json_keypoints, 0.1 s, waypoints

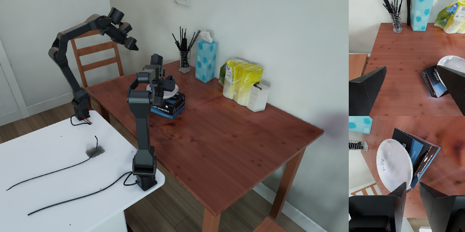R 310 9 176, 46 46 -76, -53 -54 -65, 21. L 356 310 318, 72 2 -69, 1 -100 -2, 86. Camera -356 -901 808, 53 63 -57, 77 -64 0
{"right": {"points": [254.5, -46.0, 267.0, 320.6, 20.4, 189.3, 298.8, -1.6, 162.7]}, "left": {"points": [269.3, 307.0, 400.5, 356.8, 256.7, 316.6, 355.7, 362.7, 319.0]}}

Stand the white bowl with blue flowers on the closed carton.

{"right": {"points": [239.0, -62.8, 296.0, 304.9, 3.7, 218.3, 283.3, -18.2, 191.8]}, "left": {"points": [268.9, 306.8, 399.5, 357.2, 256.9, 316.3, 355.0, 362.9, 318.0]}}
